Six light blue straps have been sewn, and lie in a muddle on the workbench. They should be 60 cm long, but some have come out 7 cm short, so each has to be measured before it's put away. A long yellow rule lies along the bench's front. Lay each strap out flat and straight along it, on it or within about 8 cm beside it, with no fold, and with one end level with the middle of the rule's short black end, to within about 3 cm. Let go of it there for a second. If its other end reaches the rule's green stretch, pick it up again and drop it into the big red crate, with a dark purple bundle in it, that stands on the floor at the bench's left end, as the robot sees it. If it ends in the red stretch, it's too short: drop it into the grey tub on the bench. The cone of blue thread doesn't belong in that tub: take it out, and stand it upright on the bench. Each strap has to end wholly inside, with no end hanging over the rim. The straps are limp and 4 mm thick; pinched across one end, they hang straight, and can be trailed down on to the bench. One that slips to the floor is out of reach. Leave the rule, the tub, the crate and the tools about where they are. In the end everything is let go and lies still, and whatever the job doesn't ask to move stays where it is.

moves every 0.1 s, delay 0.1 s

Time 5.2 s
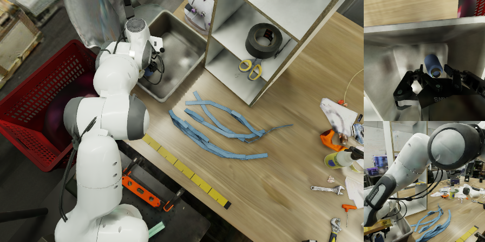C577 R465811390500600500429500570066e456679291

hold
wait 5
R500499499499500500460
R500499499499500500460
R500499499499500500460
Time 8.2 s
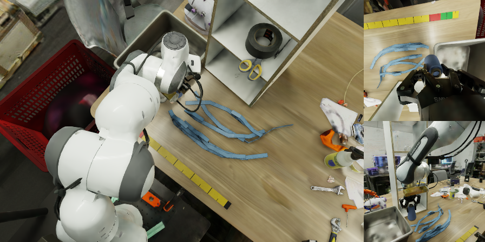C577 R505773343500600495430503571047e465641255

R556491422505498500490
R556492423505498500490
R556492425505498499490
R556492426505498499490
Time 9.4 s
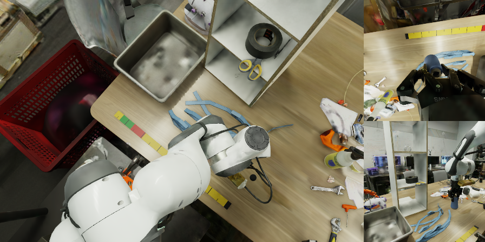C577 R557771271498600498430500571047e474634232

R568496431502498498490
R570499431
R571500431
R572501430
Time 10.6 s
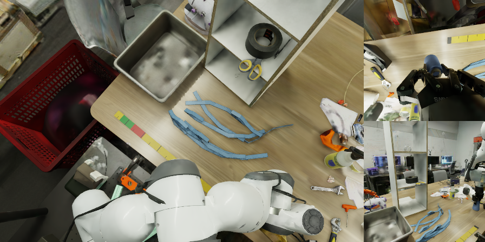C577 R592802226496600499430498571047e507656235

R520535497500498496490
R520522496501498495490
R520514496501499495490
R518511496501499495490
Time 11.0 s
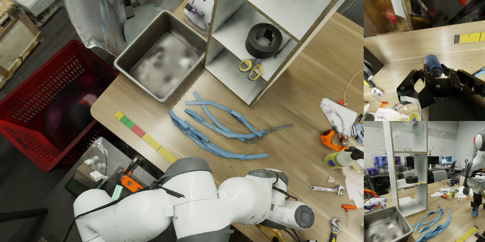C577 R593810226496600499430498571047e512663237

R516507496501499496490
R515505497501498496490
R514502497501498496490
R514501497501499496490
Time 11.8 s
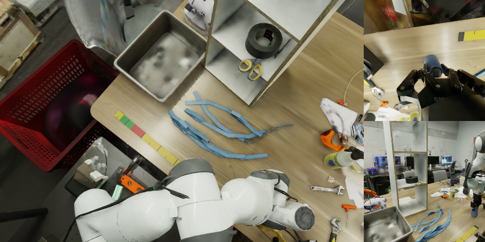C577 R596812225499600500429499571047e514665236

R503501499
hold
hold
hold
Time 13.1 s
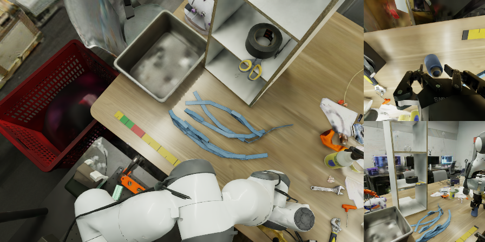C577 R599809225502600500429501570066e513662236

R494433500
R483435515500504503500
R472443530499509504500
R461470551499519504500
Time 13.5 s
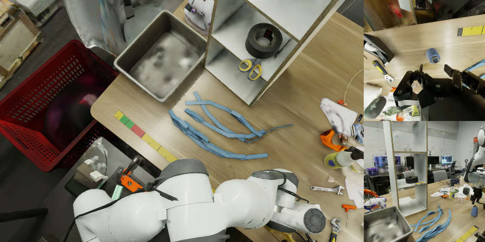C577 R600792231504600502432501574066e506656238

R454493566498527504500
R451511574498532505500
R454520574497534503500
R460526571497536502500
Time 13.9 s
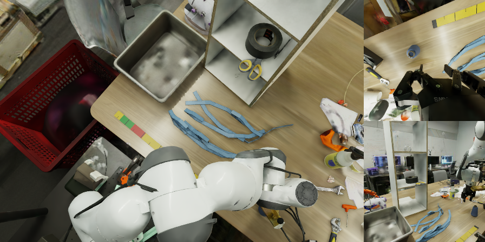C577 R588793256500600502457498590066e499653246

R465531567498537501500
R471538559498536500500
R475542553497535500500
R482538538497528500500
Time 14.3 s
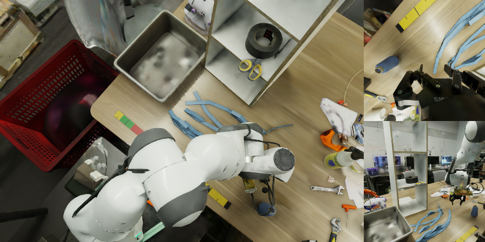C577 R578803276500600502489498599066e496657256

R490532528497522500500
R497522516498515500500
R501514509499511500500
R503508504499507500500
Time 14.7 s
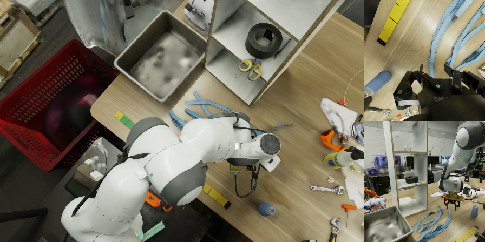C577 R576809282500600500502500600066e495661262

R503504501500505500500
R501503501500503500500
R501503500
R500503500
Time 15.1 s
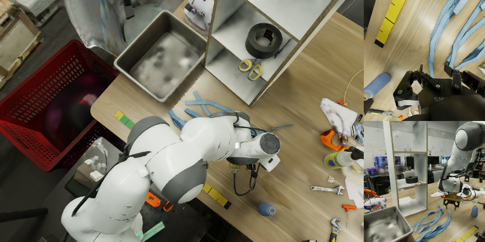C577 R576809283500600500505500600066e496662263

R500503500
R500503500
R500503500
R500502500
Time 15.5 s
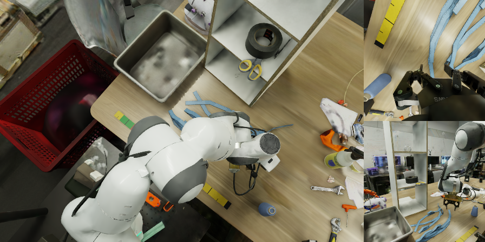C577 R576810283500600500506500600066e496662263

hold
hold
hold
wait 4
R497509500499500500466
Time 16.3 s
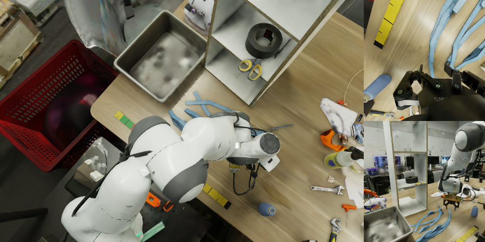C577 R576810283500600500507500600066e496663263

R494518501499500500466
R491527501499501500469
R490532501499501500478
R491533501500501500487
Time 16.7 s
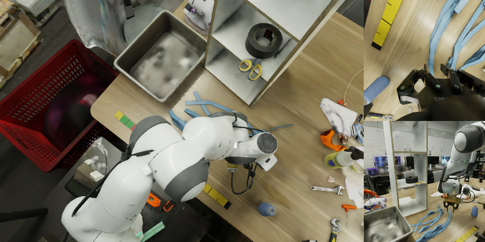C577 R574816283500600499506501600037e498665264

R493532501
R497527501
R500524501
R502517501
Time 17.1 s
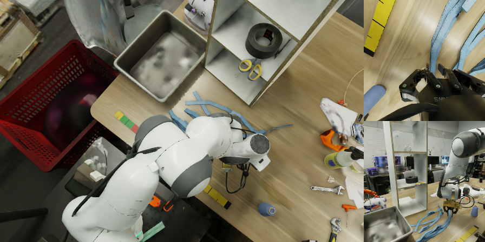C577 R571825283499600499508501600032e500671266

R503512501
R503508501
R503506501
R502505500
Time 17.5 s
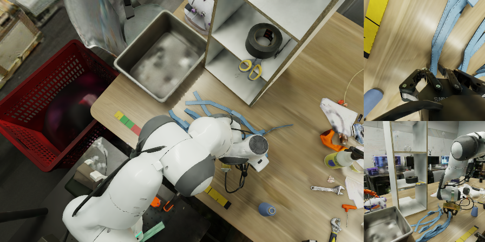C577 R572827284500600499508501600032e502673267

R502506500
R501506500
R501507500
R501506500
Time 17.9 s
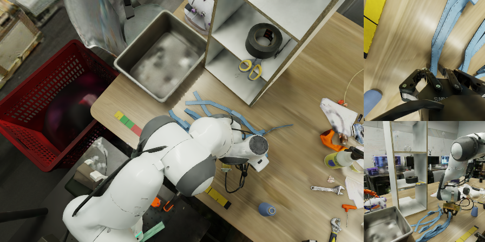C577 R572828284500600499508501600032e502673267

R500506499
R500506499
R500506499
R500506499
R500506499
R500506499
R500506499
R500506499
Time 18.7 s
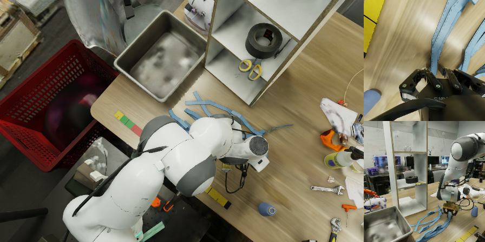C577 R572828284500600500508500600032e502673267

R500506499
R500506499
R500506499
R500506499
R500503499
R500500499
R500497499
R500494499
R500493499
R500491499
R500491499
R500491499
R500491499
R500491499
R499491498
R499491499
R498492499
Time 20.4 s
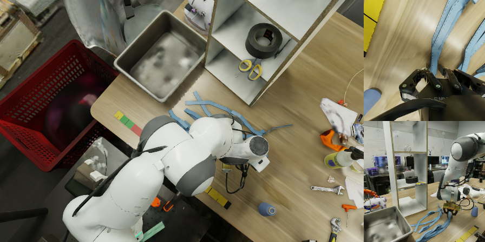C577 R573827284501600500507500600032e502673267

R496493500
R495495499
R494497498
R495499497
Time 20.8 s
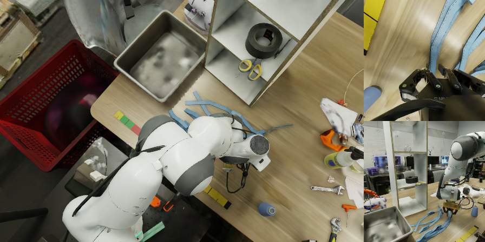C577 R573826284501600500507500600032e501672267

R496500497
R498500498
hold
hold
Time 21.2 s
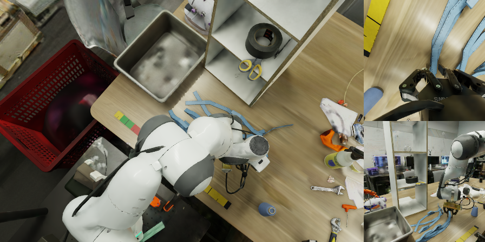C577 R572826283500600500507500600032e501672266

hold
hold
R501501501500501500468
R501501501500501500468
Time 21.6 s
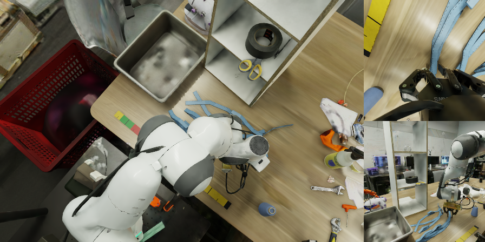C577 R572826283500600500507500600029e501672266

R501501501500501500471
R501501501500500500480
R501501501500500500482
R501501501500500500482
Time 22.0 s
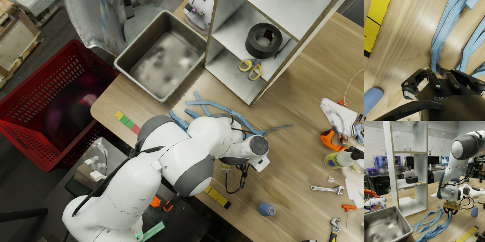C577 R572826283500600500508500600019e501671266

R502489501500500500482
R502477501
R502470501
R501466501
R497472499
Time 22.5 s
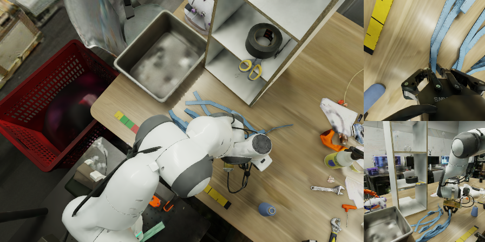C577 R574820284500600500508500600019e499668266

R495480498
R495489497
R495495497
R496498497
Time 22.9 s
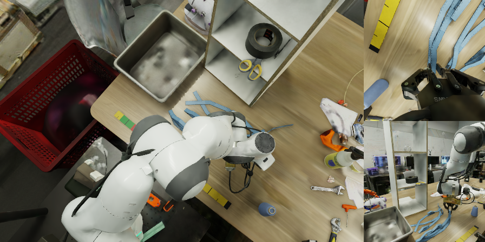C577 R573815284499600500508500600019e497665264

R497499498
R497499499
R498498499
R498498499
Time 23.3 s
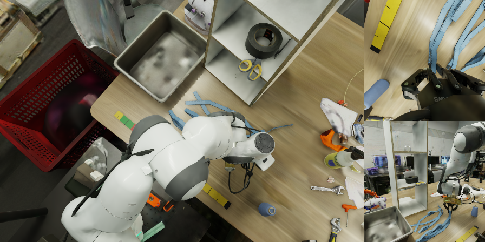C577 R573815284499600500508500600019e497664264

R499498499
hold
hold
hold
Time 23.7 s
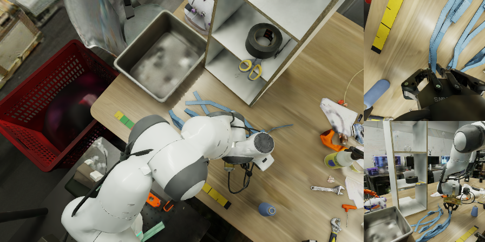C577 R572814283499600500508501600019e496664264

hold
hold
R502481500
R503462500
R500435502
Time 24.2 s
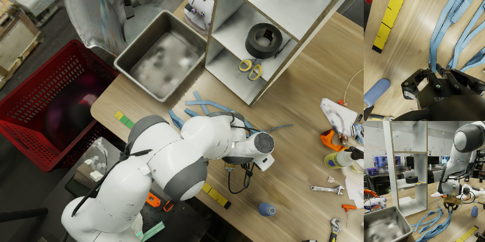C577 R574812283501600499507501600019e494661263

R494415504
R476408509
R459409514502501502490
R436426520502503502490
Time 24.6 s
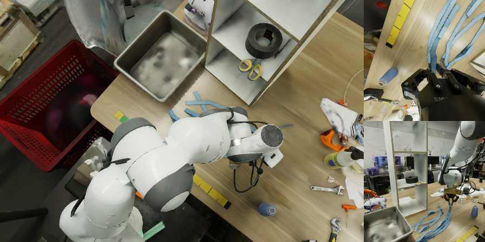C577 R571784286502600498508502600019e482647255

R419442525502505502490
R407459528502507502490
R403469528502508502490
R404473528503508502490
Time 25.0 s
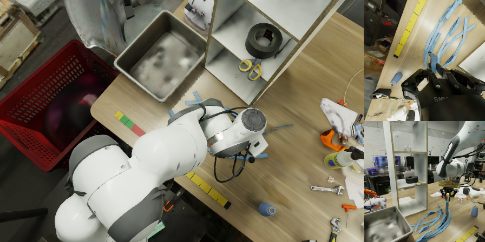C577 R549773293501600497513503599019e470637243

R407473528503508501490
R410471528503508501490
R411470529503509501490
R412469530503509501490
